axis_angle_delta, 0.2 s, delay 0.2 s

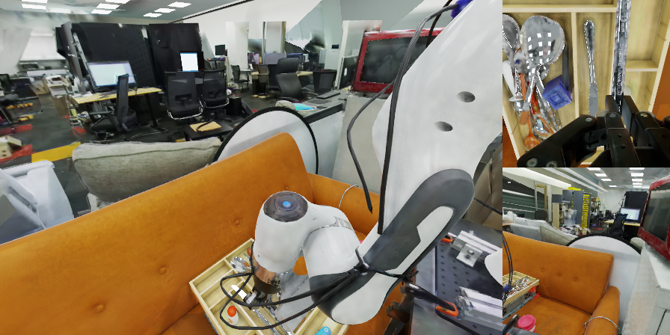R 487 362 351, 14 0 -99, 20 98 3, 11. Camera 324 594 907, 55 -68 -50, -79 -61 -3

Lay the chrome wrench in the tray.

position: -0.4 6.2 -9.2; rotation: -0.91 -0.30 0.27 1.6; gripper: 0.0
